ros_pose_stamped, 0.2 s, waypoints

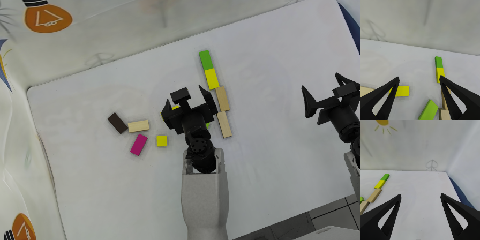R 442 -248 145, 93 -1 -37, 0 -100 1, 89. L 546 81 85, 83 -10 -56, 0 -99 17, 89. Camera 295 185 1251, 17 -6 -98, -35 -94 0
right_pose: {position: {x: 0.4416, y: -0.2479, z: 0.1451}, orientation: {x: 0.828, y: 0.002, z: 0.560, w: 0.006}}
right_gripper: {position: 0.0892}
left_pose: {position: {x: 0.5460, y: 0.0806, z: 0.0852}, orientation: {x: 0.881, y: 0.038, z: 0.465, w: 0.075}}
left_gripper: {position: 0.0893}

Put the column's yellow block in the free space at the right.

right_pose: {position: {x: 0.4417, y: -0.2479, z: 0.1452}, orientation: {x: 0.828, y: 0.002, z: 0.560, w: 0.006}}
right_gripper: {position: 0.0890}
left_pose: {position: {x: 0.5635, y: 0.0447, z: 0.0769}, orientation: {x: 0.895, y: 0.017, z: 0.441, w: 0.068}}
